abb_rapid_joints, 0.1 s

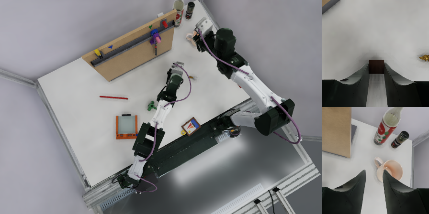R joints 1 84 64 -3 -4 -19, 454 -303 237, 93 7 -35, 18 -94 28, 29. L joints -53 134 91 12 -8 -5, 389 -170 23, 63 -59 -51, -68 -73 0, 24. Camera 166 55 958, 10 -6 -99, -49 -87 1
T_ROB_R: MoveAbsJ [0.7,83.7,64.5,-2.6,-3.9,-19.2], vmax, fine, tool0;
T_ROB_R: g_MoveTo 28.7;
T_ROB_L: MoveAbsJ [-53.0,134.1,90.9,12.3,-7.9,-5.3], vmax, fine, tool0;
T_ROB_L: g_MoveTo 23.6;

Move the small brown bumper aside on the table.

T_ROB_R: g_MoveTo 28.9;
T_ROB_L: MoveAbsJ [-52.9,130.5,92.9,6.7,-7.8,-5.3], vmax, fine, tool0;
T_ROB_L: g_MoveTo 0.0;
